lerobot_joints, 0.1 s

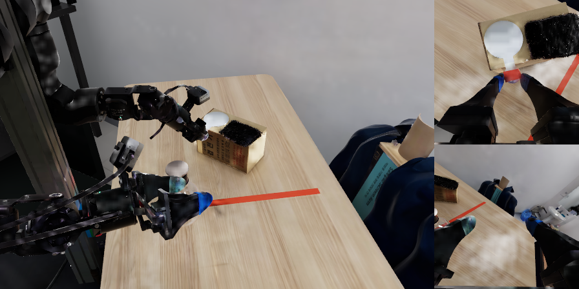R joints -34 30 14 116 0 14 6, 292 -202 260, 95 28 -14, 32 -83 47, 94. L joints -7 6 9 85 7 43 50, 341 159 99, 54 36 -76, 54 -84 -1, 31. Camera 270 -573 646, 12 77 -62, 99 -15 0
{"right_j1.pos": -33.8, "right_j2.pos": 29.9, "right_j3.pos": 14.2, "right_j4.pos": 115.6, "right_j5.pos": 0.5, "right_j6.pos": 14.2, "right_j7.pos": 6.2, "right_grip.pos": 100, "left_j1.pos": -6.8, "left_j2.pos": 6.0, "left_j3.pos": 9.3, "left_j4.pos": 84.5, "left_j5.pos": 6.6, "left_j6.pos": 42.7, "left_j7.pos": 50.5, "left_grip.pos": 33}

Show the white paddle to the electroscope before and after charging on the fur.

{"right_j1.pos": -33.8, "right_j2.pos": 29.9, "right_j3.pos": 14.2, "right_j4.pos": 115.6, "right_j5.pos": 0.5, "right_j6.pos": 14.2, "right_j7.pos": 6.2, "right_grip.pos": 100, "left_j1.pos": -6.8, "left_j2.pos": 6.0, "left_j3.pos": 9.3, "left_j4.pos": 84.5, "left_j5.pos": 6.6, "left_j6.pos": 42.7, "left_j7.pos": 50.5, "left_grip.pos": 19}
